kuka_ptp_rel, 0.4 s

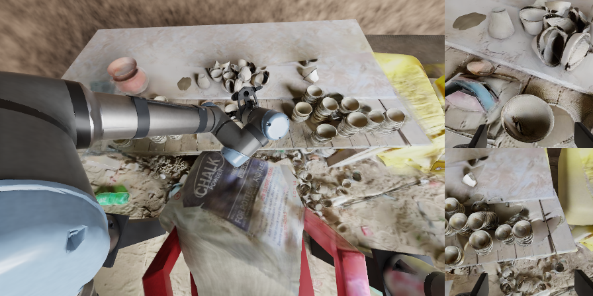R joints -72 -54 -111 -76 82 15, 380 -571 426, 50 0 -86, 0 -100 0, 87. L joints -134 -132 -92 -27 137 -66, 561 60 62, 66 38 -64, 50 -86 1, 88. Camera 138 39 584, 40 10 -91, 11 -99 -6

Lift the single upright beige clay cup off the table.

R: GRIP(87.6)
L: PTP_REL {A1 1.45, A2 -2.10, A3 0.28, A4 3.29, A5 -0.48, A6 2.03}
